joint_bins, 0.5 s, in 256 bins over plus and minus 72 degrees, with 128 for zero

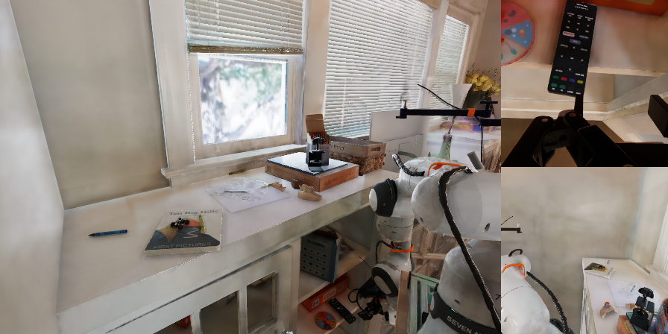R joints -66 97 -4 -76 137 147 -2, 209 -470 -614, 50 -32 -81, -35 -92 14, 66. Camera 136 528 332, 54 -79 -29, -83 -56 -2

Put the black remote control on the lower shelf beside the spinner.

128 128 128 128 128 129 128 193
